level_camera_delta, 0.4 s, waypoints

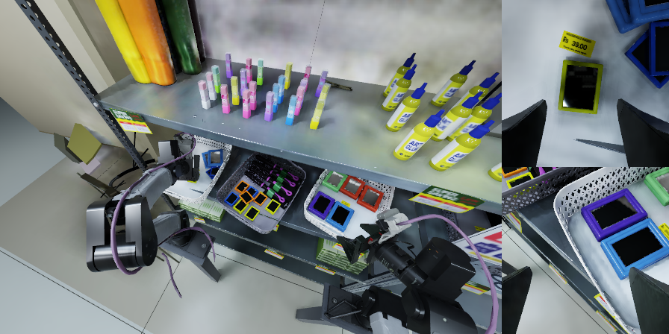R 297 549 191, -37 34 86, 92 0 40, 87. L -257 649 475, 6 72 69, 100 0 -8, 61. Camera 700, 0 79 62, 100 0 0

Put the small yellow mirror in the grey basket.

R498509499500498501500 L492501476501514500499
